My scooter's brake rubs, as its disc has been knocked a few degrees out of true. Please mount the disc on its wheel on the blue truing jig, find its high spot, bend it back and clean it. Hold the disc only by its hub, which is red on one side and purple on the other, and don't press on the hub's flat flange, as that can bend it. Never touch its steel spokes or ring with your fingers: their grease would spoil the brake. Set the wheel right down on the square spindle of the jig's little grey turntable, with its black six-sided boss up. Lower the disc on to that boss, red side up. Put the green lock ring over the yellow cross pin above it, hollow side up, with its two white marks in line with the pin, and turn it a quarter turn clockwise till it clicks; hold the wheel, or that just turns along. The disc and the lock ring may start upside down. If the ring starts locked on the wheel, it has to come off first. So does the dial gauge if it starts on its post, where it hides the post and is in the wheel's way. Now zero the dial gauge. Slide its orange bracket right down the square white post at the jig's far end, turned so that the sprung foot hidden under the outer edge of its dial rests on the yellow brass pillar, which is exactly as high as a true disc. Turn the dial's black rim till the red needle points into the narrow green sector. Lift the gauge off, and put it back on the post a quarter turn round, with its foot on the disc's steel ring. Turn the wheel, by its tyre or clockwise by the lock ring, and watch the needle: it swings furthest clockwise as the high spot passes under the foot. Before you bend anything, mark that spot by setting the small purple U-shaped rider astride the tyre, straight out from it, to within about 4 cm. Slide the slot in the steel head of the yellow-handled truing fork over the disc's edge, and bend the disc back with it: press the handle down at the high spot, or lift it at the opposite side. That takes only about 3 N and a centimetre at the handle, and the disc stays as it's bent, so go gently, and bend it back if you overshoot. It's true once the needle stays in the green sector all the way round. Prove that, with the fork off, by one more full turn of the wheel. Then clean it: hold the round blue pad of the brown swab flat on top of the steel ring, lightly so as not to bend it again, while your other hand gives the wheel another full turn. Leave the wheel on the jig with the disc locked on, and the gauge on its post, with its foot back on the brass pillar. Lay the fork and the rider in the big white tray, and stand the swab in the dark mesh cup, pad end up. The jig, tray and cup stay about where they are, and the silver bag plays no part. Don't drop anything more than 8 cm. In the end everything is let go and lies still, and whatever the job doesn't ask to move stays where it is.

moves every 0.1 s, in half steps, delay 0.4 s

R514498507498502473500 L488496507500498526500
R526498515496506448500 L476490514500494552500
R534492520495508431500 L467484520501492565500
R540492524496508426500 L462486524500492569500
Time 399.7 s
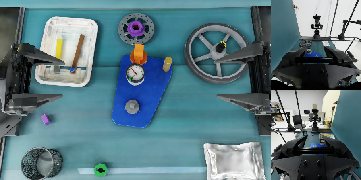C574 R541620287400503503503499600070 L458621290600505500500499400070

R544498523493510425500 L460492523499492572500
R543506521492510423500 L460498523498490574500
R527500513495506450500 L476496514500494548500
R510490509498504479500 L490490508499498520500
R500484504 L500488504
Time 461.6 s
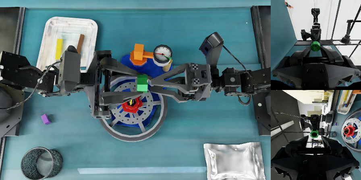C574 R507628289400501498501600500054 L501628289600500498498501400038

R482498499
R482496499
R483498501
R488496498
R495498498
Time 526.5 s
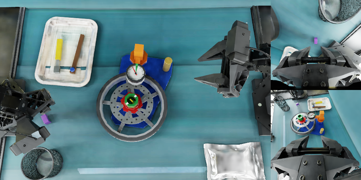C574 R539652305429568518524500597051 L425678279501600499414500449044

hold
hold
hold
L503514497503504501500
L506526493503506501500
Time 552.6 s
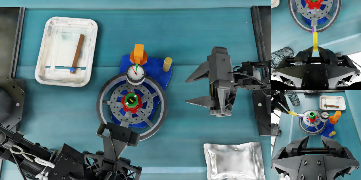C574 R532657291430571505506500600051 L485672250510596528596499471018

L502500504
hold
hold
hold
hold
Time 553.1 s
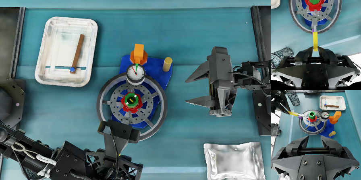C574 R532657291430571505506500600051 L486672251509596528596499472018

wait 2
L500504500501498502490
L499508503
L498510501
L498514501502500504490
L498516501
L496518502
L496522502502500506490
L496524502502500506490
L494522502502500506490
L494522502502500506490
L496520500502500506490
L496520500502500506490
L495522498502500506490
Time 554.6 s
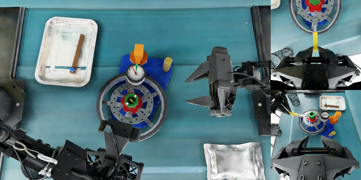C574 R532657291430571505506500600051 L486672252509596528596499473018

L495522498502500506490
L495518498
L496512500
L497506499
L497504499
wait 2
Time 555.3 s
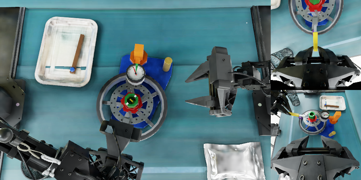C574 R532657291430571505506500600051 L486674252507595529596501473018

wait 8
L498504501
L498504501
L498506501
L498508501501500502490
L496508502
L498508501502500504490
L498504501
hold
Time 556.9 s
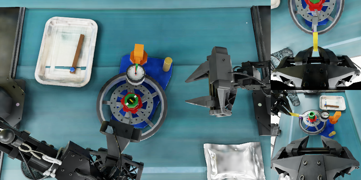C574 R532657291430571505506500600051 L486674252507595529596501473018

hold
hold
hold
hold
hold
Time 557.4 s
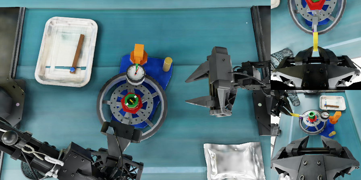C574 R532657291430571505506500600051 L485676252505595530596503472018

hold
L500502500
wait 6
L501502502
L499504503
L498504501
hold
hold
hold
hold
hold
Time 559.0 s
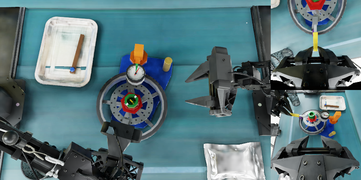C574 R532657291430571505506500600051 L485676252505595529596503473018

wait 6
L500494500
L502492499
L502488499501500497490
L504486498
L504486498
L504486500
L506486500
L506486500
L504486498
L506488498
L506490500
L506490498
L504490498
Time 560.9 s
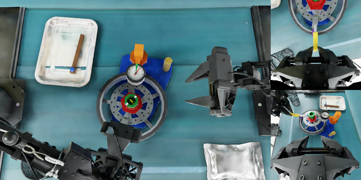C574 R532657291430571505506500600051 L485676252505595530596504473018

L504492498
L504494498
L504496498
hold
hold
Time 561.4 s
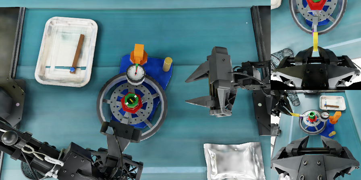C574 R532657291430571505506500600051 L485676253505595530596504473018

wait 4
L498500496
L498500494497502499490
L495500489500504500490
L491502484500506500490
L487504479501506502490
L485504474501508502490
L486504477501506502490
L487506484501506502490
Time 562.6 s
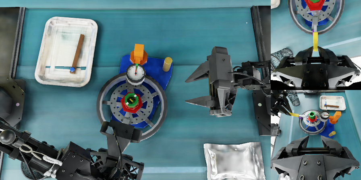C574 R532657291430571505506500600051 L486675252507595529596501473018

L490506491
L493506499
L494508502
L494508502
L493508503
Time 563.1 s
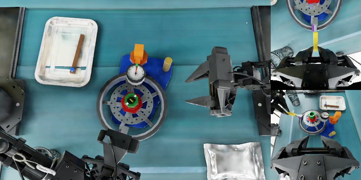C574 R532657291430571505506500600051 L484674247509595528595501468018

L495508504
L494508502
L494508502
L494508502
L494506502
L494506502
L498504501
L498504501
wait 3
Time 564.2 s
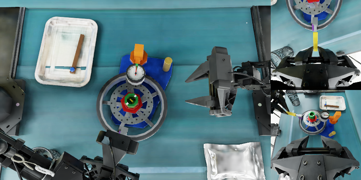C574 R532657291430571505506500600051 L483674247509595529594501467018

L503480492499500498490
L508456482497500497490
R478498498526472485500 L506444478
R457500496552442470500 L504436479
R441498494561424464500 L488442507494508496490
R438496491560416462500 L474448532492518497490
R438496491554412463500 L465456568488530492490
R439494488551410462500 L464460597486536486490
R439494488545408462500 L465464614485538480490
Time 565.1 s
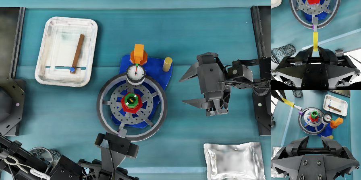C574 R528658291437578505482480596051 L482668245508596529594503466018

R439494488540406462500 L464470617488538477490
R439492488534404462500 L460478614494538474490
R441492488530404462500 L461482611498536473490
R443488487524400464500 L461484611503532471490
R443488487520398464500 L460488614509530470490
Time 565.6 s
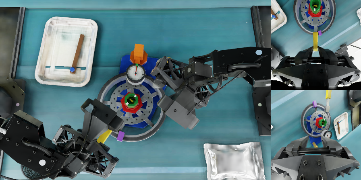C574 R516658291460592503418463544051 L474659261521596517581493441018

R446492490512404465500 L460488614516526470490
R450494488508410466500 L462488613521524467490
R470506491504444479500 L463488615528520469490
R489516489501474491500 L463488615533516469490
R499508492499490498500 L463488615539512473490
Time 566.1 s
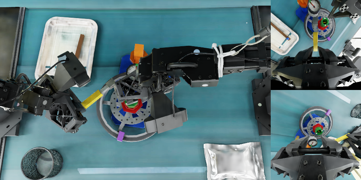C574 R502658291486599502408488463051 L463654286544589510556481420018

R501494493 L462486617544508475490
R505488491 L477492576526502485490
R505488491 L494500537508496492490
R505488491 L505504507
R503488492 L509502501
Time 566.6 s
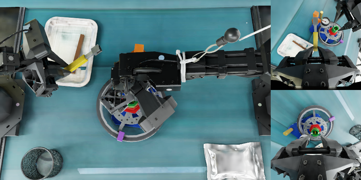C574 R496662291498600502424499435051 L453651310565573522537495407018

R503488492 L507504501
R503488497 L507504501
R501488497 L505504502
R500490500 L505502502
R500490500
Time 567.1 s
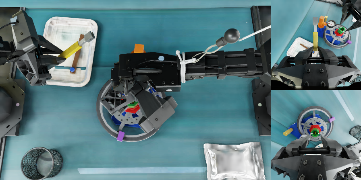C574 R496662291498600501424500435051 L450650317569567528536502407018

R500492500
R500494500
hold
hold
hold
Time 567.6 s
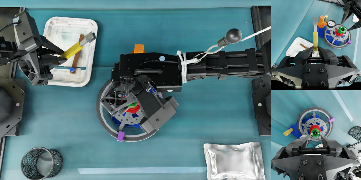C574 R497661290498600501425499434051 L450651317568568527536501407018

R500516500
R499528498
R504528498
R506530498
R506534500
R506534500
R507530501
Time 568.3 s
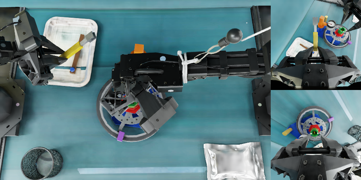C574 R496662290496600501425498434051 L451650317568568527537501407018

R507530501
R507534501501500493500
R507538501501500493500
R506542500501500493500
R506538500500500494500
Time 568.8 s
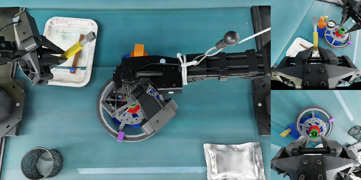C574 R496664290495600501425497434051 L451650317568568527537501407018

R507534501500500494500
R509530501500500494500
R509528501500500494500
R509526501501500493500
R507526501501500493500
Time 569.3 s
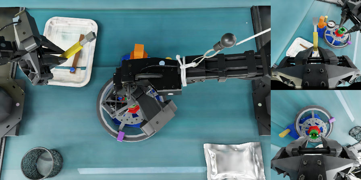C574 R496666290495600501425497434051 L451650317568568527537501407018

R505522502
R505514502
R504506500
hold
hold
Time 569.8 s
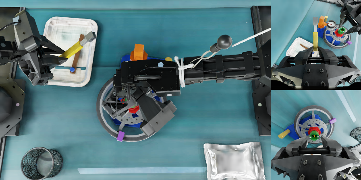C574 R496669290497600501425498434051 L451650317568568527537501407018

hold
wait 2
R498500501500500500487
R500502500500500500487
R499500498500500500493
hold
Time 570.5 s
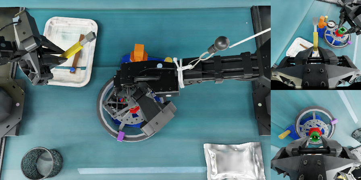C574 R497670290498600502425500434051 L451650317568568527537501407018

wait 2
R500498500498522501500
R500498500498544501500
R500498500498582501500
R497498499498608501500
R499498498498622501500
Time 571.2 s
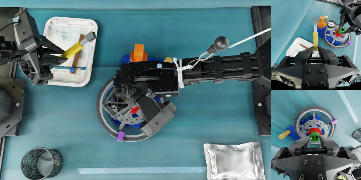C574 R497670290498600502424500435039 L451650317568568527537501407018

R500500500498624501500
R498500501498624501500
R498498501498624501500
R497498499498624501500
R498498501498624501500
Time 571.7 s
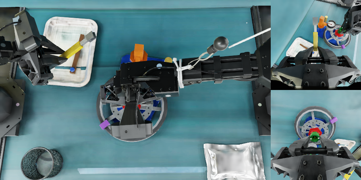C574 R497670289499600503400499505039 L451650317568568528537501407018

R497498499497624503500
R495496498497624503500
R496496500497624503500
R497496499497624503500
R496496500499624503500
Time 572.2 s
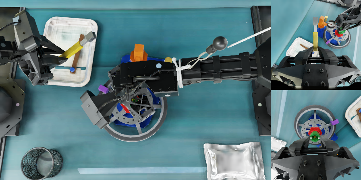C574 R497670287502600503444498583039 L451650317568568528537501407018

R498496501499624503500
R496496502499624503500
R496494502499624503500
R497496503499624503500
R497496503500624504500
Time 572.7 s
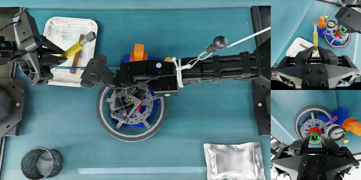C574 R494670287503600500551498586039 L451650317568568528537501407018

R497494503500624504500
R500494504501624502500
R500492504501594502500
R502494504501566502500
R500492504501532502500
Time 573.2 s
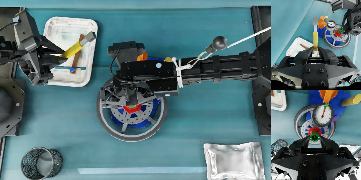C574 R493671288502600498599499511039 L451650317568568528537501407018

R499492503501512502500
R501492502501504502513
R501492502501502502513
R499492503501502502507
R499492503
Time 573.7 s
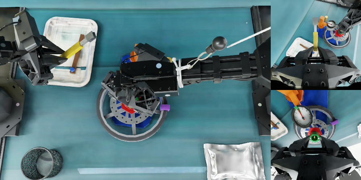C574 R494671290500600498584499446039 L451650317568568528537501407018

R499492503
R499492503
R499492503
R499492503
R501494502
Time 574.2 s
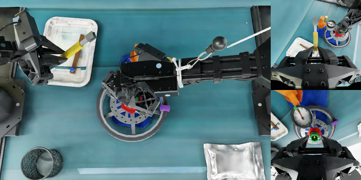C574 R494671290500600498583499445051 L451650317568568528537501407018

R501496502
hold
hold
hold
R501502502502456499500
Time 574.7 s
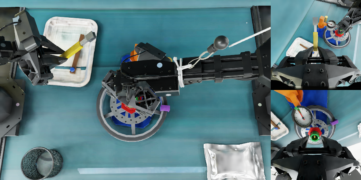C574 R494670290499600498583500445051 L451650317568568528537501407018

R500502500502412499500
R500502500502388499500
R499500498500384500500
R498500501500384500500
R498500501500384500500
R497500499502384499500
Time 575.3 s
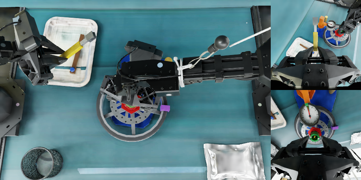C574 R493670290500600499595500468051 L451650317568567528537501407018

R497500499502384499500
R496500500500382500500
R494500500500382500500
R493500499500384500500
R493500499500384500500
